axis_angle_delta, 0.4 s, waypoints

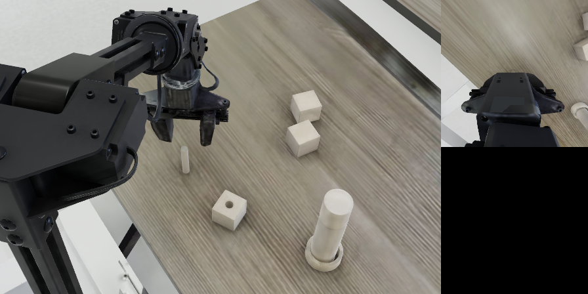R 203 200 71, 3 3 -100, 79 -61 1, 34. Camera 15 -172 603, 32 50 -81, 85 -53 0

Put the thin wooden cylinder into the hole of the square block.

position: -1.2 -0.9 -2.4; rotation: -0.61 0.78 0.13 1.6; gripper: 3.4
